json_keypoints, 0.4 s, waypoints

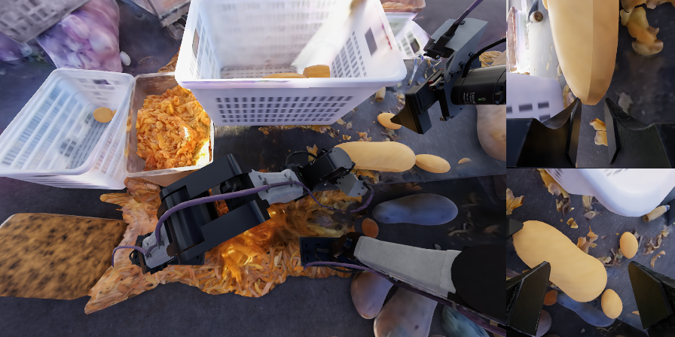R 343 -364 250, 61 26 -75, 66 -70 29, 87. L 295 -268 50, 43 -79 -44, -60 12 -79, 27. Camera 74 1 564, 32 0 -95, 1 -100 0
{"right": {"points": [269.9, -395.8, 339.8, 308.3, -327.0, 234.7, 378.4, -401.5, 266.0]}, "left": {"points": [243.2, -173.7, 103.0, 280.8, -265.3, 31.2, 308.9, -270.7, 68.0]}}

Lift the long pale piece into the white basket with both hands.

{"right": {"points": [270.5, -396.2, 339.4, 308.7, -327.3, 234.5, 378.4, -401.3, 265.0]}, "left": {"points": [238.1, -171.6, 97.4, 275.2, -262.1, 25.3, 298.8, -267.6, 54.3]}}
